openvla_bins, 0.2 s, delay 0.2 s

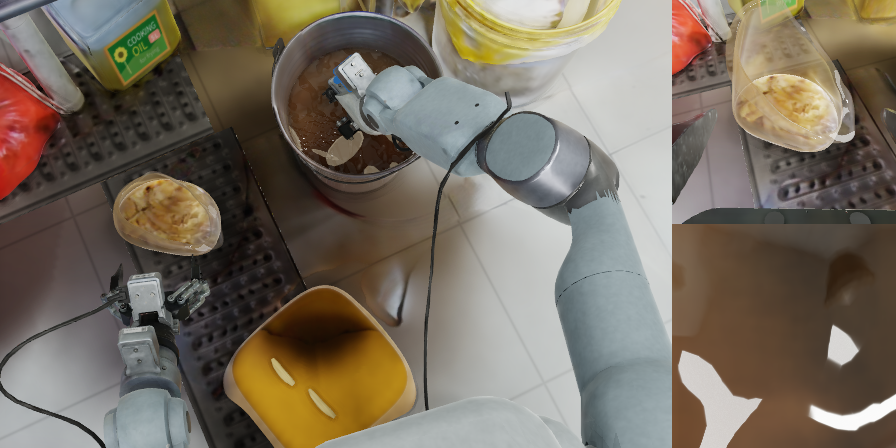R 19 -177 1482, -23 0 97, 74 -65 18, 11. L -260 52 1220, -12 -66 74, 99 -13 5, 101. Camera 1437, 0 -26 -97

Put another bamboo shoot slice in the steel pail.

127 129 131 128 128 128 85 128 128 128 128 128 128 255
